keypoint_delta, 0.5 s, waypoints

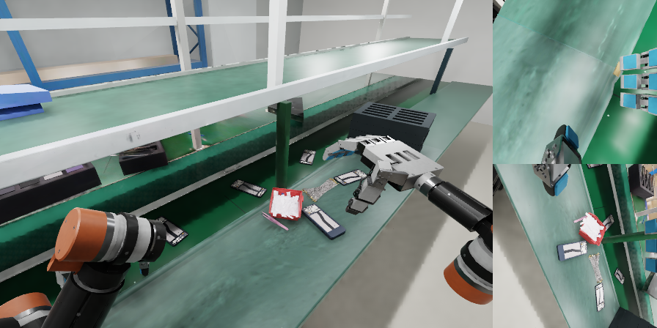R 261 377 474, -14 98 16, -25 12 -96, 141, tips -101 -33 150, -163 -199 128, -135 -219 125, -105 -237 123. L -309 549 355, 39 90 -20, -91 35 -20, 92, tips -103 50 143, -127 158 144, -99 175 142, -68 188 140. Base. Camera 649, -1 52 85, 100 2 0

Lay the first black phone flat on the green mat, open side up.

R500500500501500504499500496t500499500i500499500m500500500r500500500 L306545479485486469425549582t500500500i500499500m500500500r500500500 B500500498
